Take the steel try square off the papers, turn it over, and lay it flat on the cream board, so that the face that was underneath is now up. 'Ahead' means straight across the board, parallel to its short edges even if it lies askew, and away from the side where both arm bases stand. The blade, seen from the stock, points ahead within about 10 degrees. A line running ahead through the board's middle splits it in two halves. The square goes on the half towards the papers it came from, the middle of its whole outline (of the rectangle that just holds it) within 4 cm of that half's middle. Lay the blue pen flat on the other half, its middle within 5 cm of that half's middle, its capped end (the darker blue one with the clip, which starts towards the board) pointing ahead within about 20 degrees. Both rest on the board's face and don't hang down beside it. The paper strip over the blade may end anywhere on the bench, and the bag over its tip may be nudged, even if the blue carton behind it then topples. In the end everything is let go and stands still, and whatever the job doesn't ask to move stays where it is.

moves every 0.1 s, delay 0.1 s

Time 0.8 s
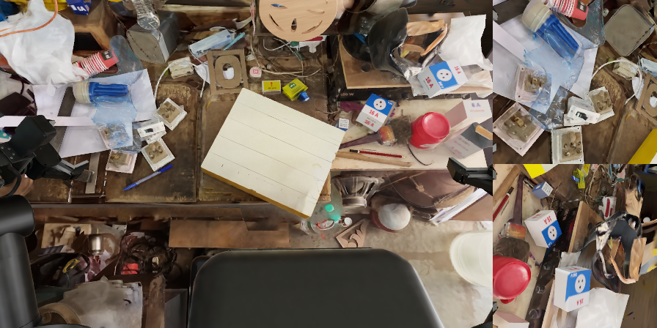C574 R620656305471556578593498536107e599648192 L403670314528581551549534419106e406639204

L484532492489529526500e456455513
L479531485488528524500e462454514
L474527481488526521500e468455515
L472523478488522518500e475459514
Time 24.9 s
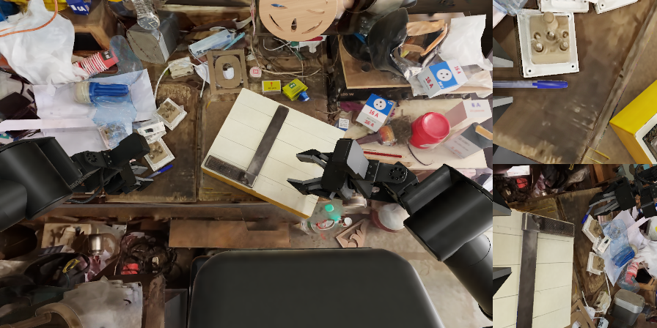C574 R530663294424558530537500593053e620637211 L437696299533593518547500412030e382594232

R517504498 L500503498500500500470
R516502499500500501500 L500502498500500500482
R516502499 L500502498500500500494
R516503498500501501500 L500499498500500500494
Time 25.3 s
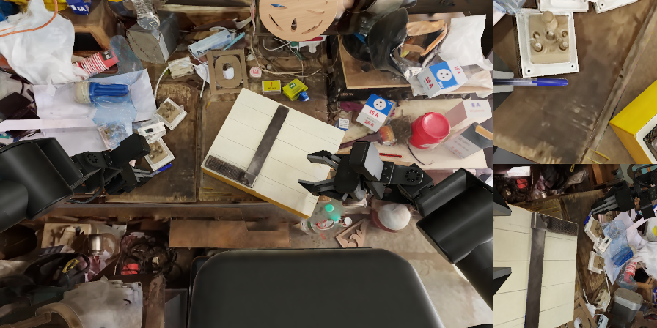C574 R536663293423557530536500593053e623633206 L437696299533593518547500412007e382594232

R516503498 L500496497499500500494
R516504498 L500491498
R516503498500500501500 L500487501500498500494
R516502498 L500484503501495500494
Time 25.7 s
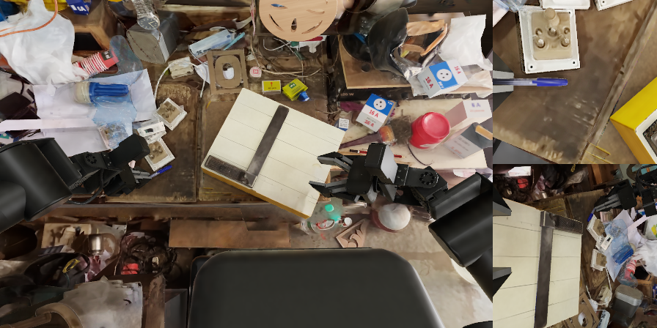C574 R541663293423555530536500593053e625631202 L437694298533593517548499412007e381594231

R517503498 L500484504501493500494
R516502499500500501500 L500484504501492500494
R516502499 L500484505501492500494
R510503499 L500490504501496500494
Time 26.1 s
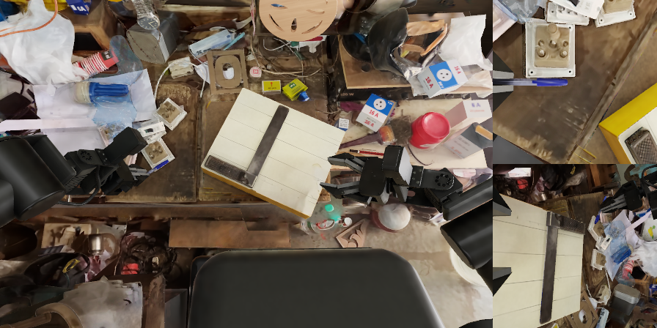C574 R547663292421554530535500594053e626628198 L437689298531593520557499418007e381592230

R509501499500501501500e498501493 L500490503501496500494
R510499499e498500492 L500489502500493500494
R510500500 L500490503501495500494
R510497500500500500500 L501489504501495500494
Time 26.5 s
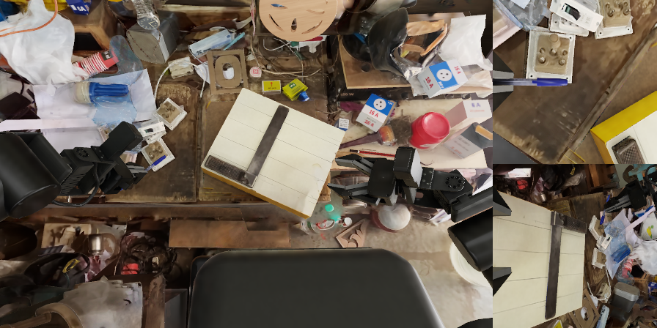C574 R550663291421553530536500593053e626628196 L437685299529593523563499422007e380590229

R511494499500500501500 L501488503500493500494
R513494500501500501500 L505487506501492500494
R513494499 L507488506501492500494
R513494499500501501500 L510488506501493500494
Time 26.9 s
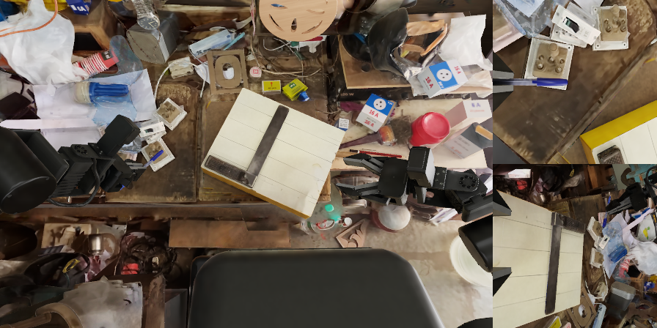C574 R555660291420552530535500594053e626626194 L438681300526593526572499431007e381590230

R513493499 L510489507501493500494
R511495500500500501500 L509491506501495500494
R509497500 L506493505501496500494
R505499501 L503496503
